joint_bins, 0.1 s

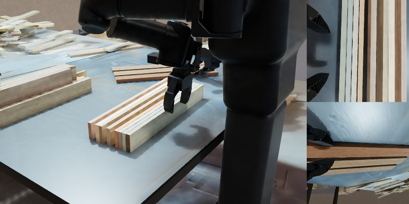R joints -2 -85 41 -119 -29 36 -24, 436 -466 42, 78 -18 -59, 48 -42 77, 35. L joints 85 153 53 -144 157 -36 70, 228 43 61, 11 1 -99, 6 -100 0, 94. Camera -306 910 533, 54 -74 -39, -81 -59 0

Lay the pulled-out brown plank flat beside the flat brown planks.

129 127 128 126 127 129 126 97 130 131 128 132 128 128 127 255
